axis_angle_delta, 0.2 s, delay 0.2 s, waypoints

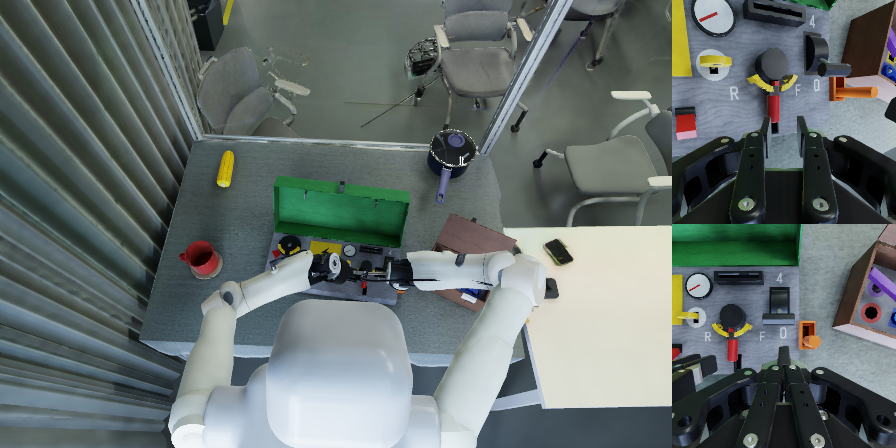R 406 -177 171, 38 -3 -93, -9 -100 0, 0. L 405 -73 126, 16 -49 -85, -13 -87 48, 27. Camera -22 -19 1273, 47 2 -88, 5 -100 1

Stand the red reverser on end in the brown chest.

right position: 0.0 -0.1 0.1; rotation: -0.42 0.78 0.47 0.1
left position: 0.3 -0.4 -2.3; rotation: 0.70 -0.16 0.69 4.7; gripper: 2.7
